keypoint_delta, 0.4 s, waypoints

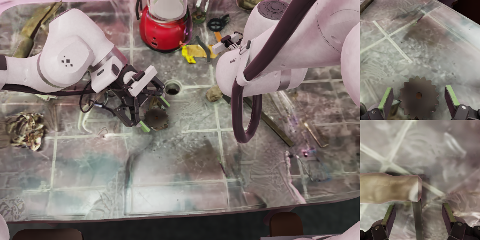R 205 844 479, 0 100 0, 78 0 62, 78. L -30 826 391, 63 64 -44, -57 0 -83, 85. Camera 854, 3 90 42, 100 -4 0

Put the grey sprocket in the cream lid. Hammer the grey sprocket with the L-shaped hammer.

R500497498496500498503499503 L499500503501500503496501495
